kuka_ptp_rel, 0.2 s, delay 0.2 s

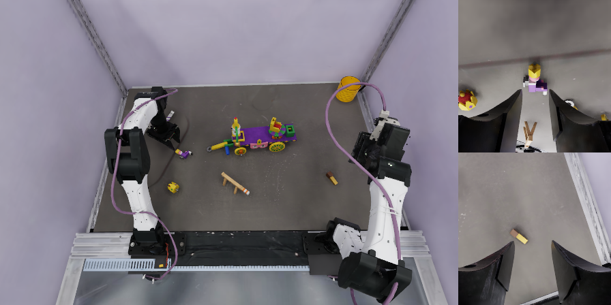R joints -21 52 54 -45 -1 0, 239 -395 198, 68 -25 -69, -34 -94 0, 48. L joints -1 119 97 -68 -2 -61, 386 278 64, 0 3 -100, 87 -49 -2, 33. Camera -162 12 954, 49 4 -87, 0 -100 -4

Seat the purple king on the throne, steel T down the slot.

R: PTP_REL {A1 0.00, A2 0.07, A3 0.00, A4 0.00, A5 0.00, A6 -0.02}
R: GRIP(48.0)
L: PTP_REL {A1 -0.02, A2 -0.05, A3 -0.08, A4 0.05, A5 0.03, A6 0.00}
L: GRIP(33.3)
